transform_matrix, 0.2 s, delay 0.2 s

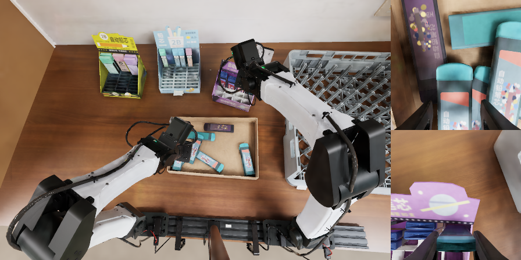R 470 -121 145, 59 -20 -78, -31 -95 1, 30. L 252 125 37, 34 -6 -94, -17 -99 1, 38. Camera 40 10 750, 37 9 -93, 5 -100 -7
right matrix: 0.740 -0.314 0.595 0.470 -0.241 -0.949 -0.202 -0.121 0.628 0.006 -0.778 0.145; gripper: 0.030
left matrix: 0.924 -0.167 0.345 0.252 -0.154 -0.986 -0.064 0.125 0.351 0.006 -0.937 0.037; gripper: 0.038

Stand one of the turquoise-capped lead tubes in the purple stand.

right matrix: 0.753 -0.314 0.578 0.471 -0.235 -0.949 -0.209 -0.121 0.615 0.021 -0.789 0.134; gripper: 0.020
left matrix: 0.928 -0.171 0.332 0.253 -0.164 -0.985 -0.049 0.126 0.335 -0.009 -0.942 0.026; gripper: 0.037
